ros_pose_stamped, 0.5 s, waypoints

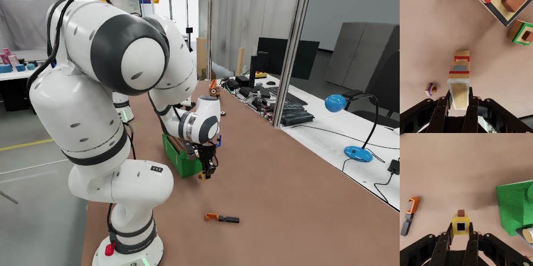R 310 -347 103, 0 0 -100, 3 100 0, 32. L 315 282 85, -35 36 -87, -72 -70 0, 32. Camera 53 -936 716, 30 79 -53, 93 -36 0
right_pose: {position: {x: 0.3100, y: -0.3470, z: 0.1034}, orientation: {x: -0.015, y: -1.000, z: 0.000, w: 0.002}}
right_gripper: {position: 0.0318}
left_pose: {position: {x: 0.3154, y: 0.2819, z: 0.0854}, orientation: {x: -0.889, y: 0.377, z: 0.238, w: 0.099}}
left_gripper: {position: 0.0318}

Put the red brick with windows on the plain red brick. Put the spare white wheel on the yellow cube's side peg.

right_pose: {position: {x: 0.3102, y: -0.3470, z: 0.1034}, orientation: {x: -0.015, y: -1.000, z: 0.000, w: 0.001}}
right_gripper: {position: 0.0004}
left_pose: {position: {x: 0.3136, y: 0.2814, z: 0.0950}, orientation: {x: -0.889, y: 0.378, z: 0.239, w: 0.100}}
left_gripper: {position: 0.0000}
